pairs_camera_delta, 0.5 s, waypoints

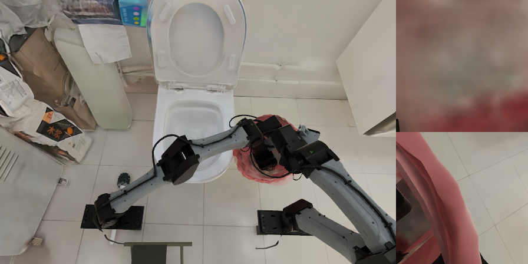R 344 88 763, 48 3 88, 84 29 -46, 6. L 273 113 900, 49 55 68, 18 70 -69, 77. Camera 1245, 1 -45 -89

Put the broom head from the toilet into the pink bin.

R: rotation rx=+0.1 ry=+0.1 rz=+0.0 grip=-6 | L: position x=+10 y=-3 z=-3 rotation rx=+2.3 ry=+1.4 rz=-0.7 grip=-41
